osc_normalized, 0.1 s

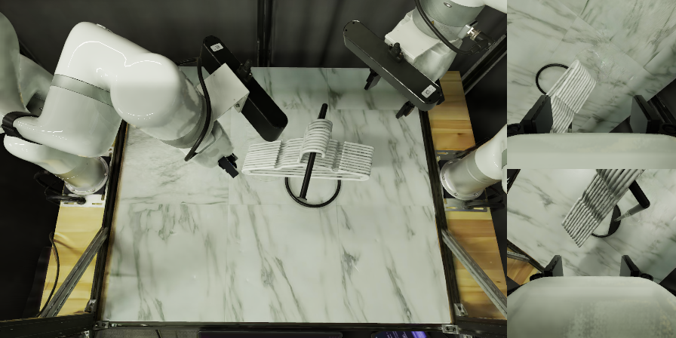R 33 -186 388, -16 10 -98, 78 62 -6, 73. L -66 131 385, 22 -15 -97, 79 61 8, 73. Camera -321 66 970, 34 0 -94, 1 -100 1

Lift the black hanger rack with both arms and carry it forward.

[0.022, 0.091, 0.020, 0.030, 0.009, 0.154, -0.45, -0.070, -0.141, 0.012, -0.050, -0.027, 0.160, -0.44]
